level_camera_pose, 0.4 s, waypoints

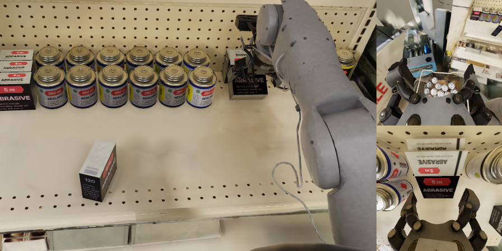R 216 644 798, -6 90 43, 99 0 13, 109. L -359 525 -109, -46 27 85, 88 0 48, 121. Camera 706, 7 72 69, 100 -9 0
R554661450494590543599500513109 L410631223454527585588500548121

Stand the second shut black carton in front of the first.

R554667452495590543599500513110
